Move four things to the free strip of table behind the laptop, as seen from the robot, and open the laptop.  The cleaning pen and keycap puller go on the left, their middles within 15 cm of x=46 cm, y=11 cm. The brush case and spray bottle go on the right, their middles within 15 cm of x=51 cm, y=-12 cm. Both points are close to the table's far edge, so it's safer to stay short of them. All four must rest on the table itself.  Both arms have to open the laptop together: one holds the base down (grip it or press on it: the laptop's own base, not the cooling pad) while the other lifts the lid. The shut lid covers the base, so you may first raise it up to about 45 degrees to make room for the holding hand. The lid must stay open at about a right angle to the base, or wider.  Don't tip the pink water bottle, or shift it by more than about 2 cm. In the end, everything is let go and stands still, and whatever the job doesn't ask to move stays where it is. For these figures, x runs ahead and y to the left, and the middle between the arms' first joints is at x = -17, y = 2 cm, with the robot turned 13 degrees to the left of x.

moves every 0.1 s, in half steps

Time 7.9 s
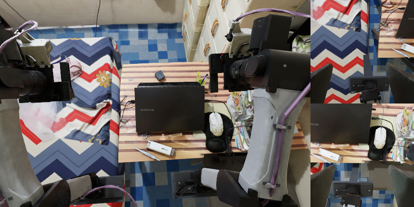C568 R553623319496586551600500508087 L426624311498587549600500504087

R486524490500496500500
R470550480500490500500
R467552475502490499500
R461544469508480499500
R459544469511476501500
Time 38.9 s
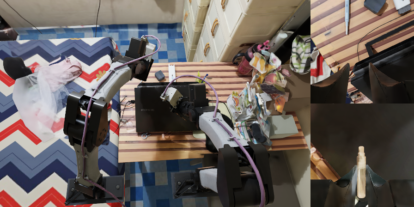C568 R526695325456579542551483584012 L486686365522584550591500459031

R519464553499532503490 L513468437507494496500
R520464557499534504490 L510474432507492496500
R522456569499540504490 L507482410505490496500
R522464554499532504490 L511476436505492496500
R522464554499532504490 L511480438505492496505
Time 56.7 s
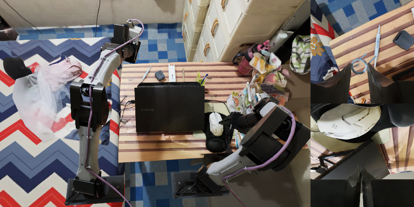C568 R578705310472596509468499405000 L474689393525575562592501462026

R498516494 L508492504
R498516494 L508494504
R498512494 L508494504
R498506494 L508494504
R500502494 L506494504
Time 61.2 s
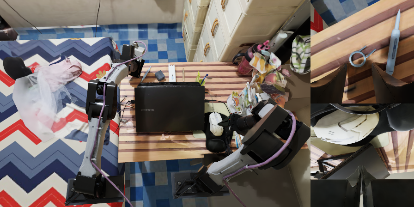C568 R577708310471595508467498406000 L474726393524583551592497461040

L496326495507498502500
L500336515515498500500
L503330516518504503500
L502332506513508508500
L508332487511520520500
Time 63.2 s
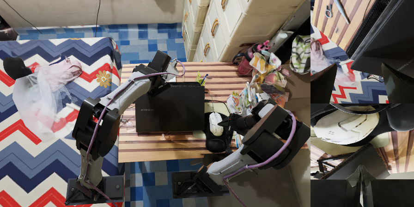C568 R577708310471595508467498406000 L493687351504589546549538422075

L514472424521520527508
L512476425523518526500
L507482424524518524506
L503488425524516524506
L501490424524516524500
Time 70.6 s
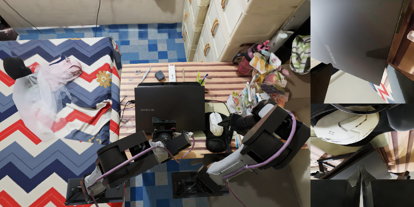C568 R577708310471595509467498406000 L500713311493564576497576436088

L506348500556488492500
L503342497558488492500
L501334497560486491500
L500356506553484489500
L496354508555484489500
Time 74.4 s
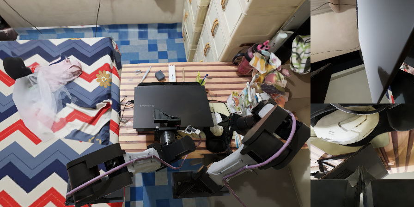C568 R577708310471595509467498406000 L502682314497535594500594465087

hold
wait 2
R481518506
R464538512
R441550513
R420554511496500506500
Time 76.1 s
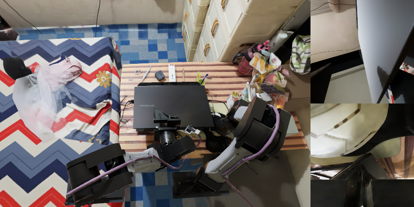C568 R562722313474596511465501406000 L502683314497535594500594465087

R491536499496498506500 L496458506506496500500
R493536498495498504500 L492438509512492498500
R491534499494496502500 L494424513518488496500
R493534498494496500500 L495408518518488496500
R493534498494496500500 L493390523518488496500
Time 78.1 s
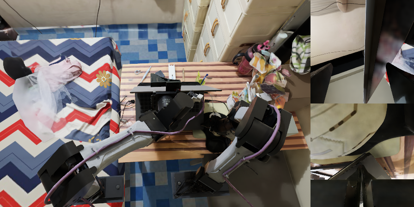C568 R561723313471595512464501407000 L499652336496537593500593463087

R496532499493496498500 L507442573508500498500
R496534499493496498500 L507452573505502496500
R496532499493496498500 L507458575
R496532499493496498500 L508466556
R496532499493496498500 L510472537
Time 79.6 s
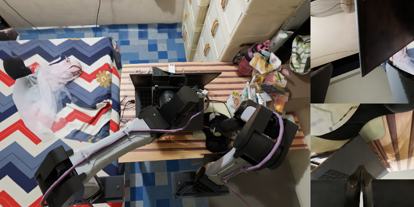C568 R562712309469595508464496407000 L501641335496537593497593463087

R528478508504494492500 L501476464504498494500
R525480507504494492500 L500474468504498494500
R523480507503494495500 L501476470504498494500
R523480507503496495500 L503478470504498494500
R525482507503496495500 L503478470504498494500
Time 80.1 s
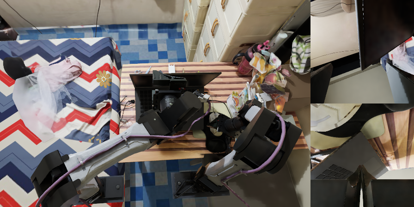C568 R564708308469595508464497407000 L501640331496537593497593463087

R521484508503496495500 L502478474504498494500
R518488509503496495500 L500480481506498492500
R515492508503496495500 L500482485506496492500
R513494508503496495500 L500482487504498494500
R513494508503496495500 L503484489504498494500
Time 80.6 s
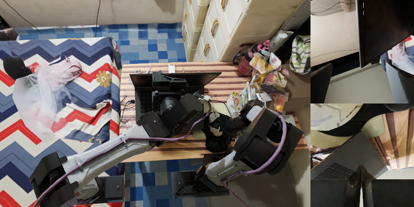C568 R565708308469595509465497407000 L501639329496537593498593463087

R513494506503496495500 L503484489504498494500
R513494508503496495500 L503484489504498494500
R513494506503496495500 L503484489504498494500
R513494506503496495500 L503484489505498496500
R511494507503496495500 L503484489505500496500
R511494507503496495500 L503484489505500496500
R511496507501496496500 L503484489
R511496507 L505482488
R511496507 L505482488
R511496507 L505482488
R511496507 L503482489
R511496507 L503482489
R510498505 L501484491
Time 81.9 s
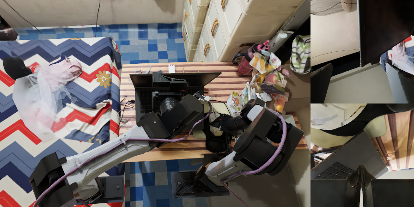C568 R566707309471595509466499406000 L501639329496536593498593464087

R505500503 L502488493
L502488493
L500490494
L501490496
L501492496
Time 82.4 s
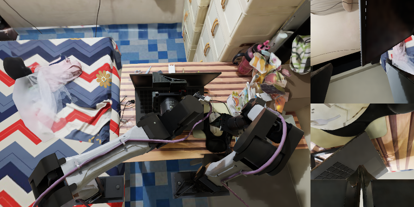C568 R567707309471595509466499406000 L501638328496536593498593464087

L501492496
L501492496
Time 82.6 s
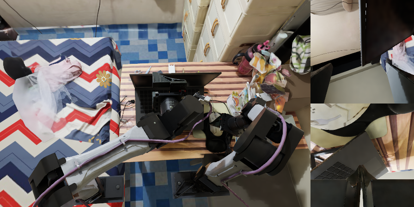C568 R567706309471595509466499406000 L501638328496536593498593464087

done
